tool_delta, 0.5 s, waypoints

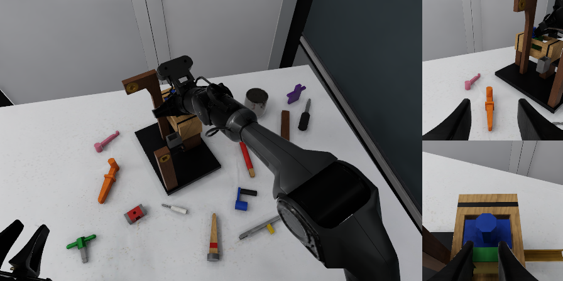R -87 484 475, -39 65 65, 86 0 51, 18. L -297 426 121, 15 20 97, 99 0 -16, 40. Camera 646, 0 81 58, 100 0 0

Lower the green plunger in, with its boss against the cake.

R501501503500499500482 L500500500500500500499
